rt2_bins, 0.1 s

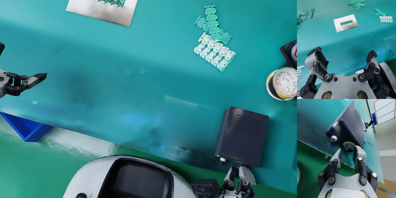R 251 -254 36, 94 -5 -34, 24 -59 77, 36. L 359 340 213, 78 -23 -58, -28 -96 0, 120. Camera 243 5 921, 15 4 -99, 27 -96 0

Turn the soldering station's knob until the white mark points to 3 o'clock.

0 128 128 128 128 128 128 205 128 128 128 128 128 128 0
